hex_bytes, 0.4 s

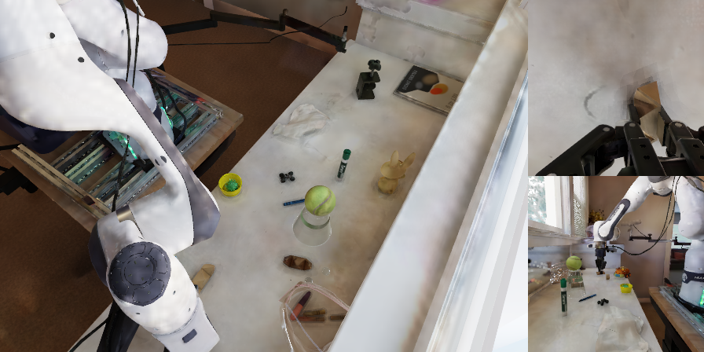R -143 722 134, 0 100 0, 7 0 100, 21. Camera 745, 0 82 57, 100 0 0

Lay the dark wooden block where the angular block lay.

7FF7FD8077FD804806807
